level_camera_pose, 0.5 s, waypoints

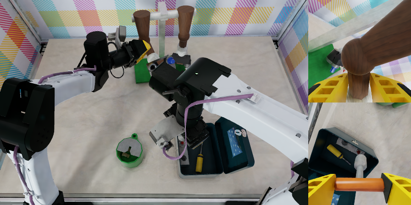R 71 535 207, 0 100 -2, -56 1 83, 64. L -42 521 511, 84 16 52, 33 -91 -26, 30. Camera 701, -2 87 49, 100 2 0
R518634302500600498444501583064 L490630378584516552533409474030

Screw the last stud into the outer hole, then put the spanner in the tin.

R520631301499600497444502583063 L490630378584516552533409474000
